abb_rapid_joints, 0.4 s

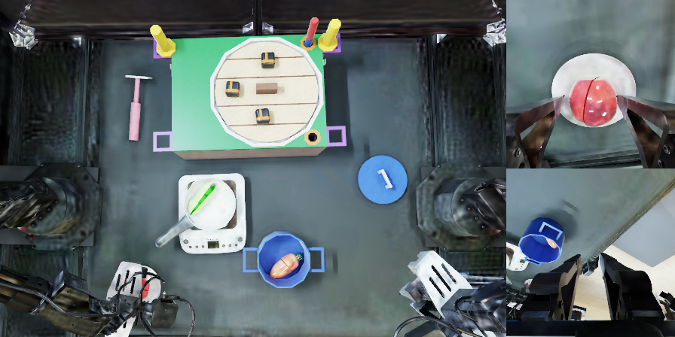R joints 35 -33 29 -1 72 0, -149 -256 252, -20 29 -94, -81 -58 0, 20. L joints -42 -1 43 0 47 -34, -185 274 30, 0 1 -100, -98 18 0, 60. Camera -1 0 851, 11 1 -99, 0 -100 -1
T_ROB_R: MoveAbsJ [34.7,-32.7,28.7,-0.5,72.4,-0.1], vmax, fine, tool0;
T_ROB_R: g_MoveTo 20.4;
T_ROB_L: MoveAbsJ [-42.4,-0.6,43.4,-0.2,47.2,-33.6], vmax, fine, tool0;
T_ROB_L: g_MoveTo 59.5;

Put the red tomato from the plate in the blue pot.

T_ROB_R: g_MoveTo 20.9;
T_ROB_L: MoveAbsJ [-42.4,-0.5,43.4,-0.2,47.1,-33.6], vmax, fine, tool0;
T_ROB_L: g_MoveTo 5.0;
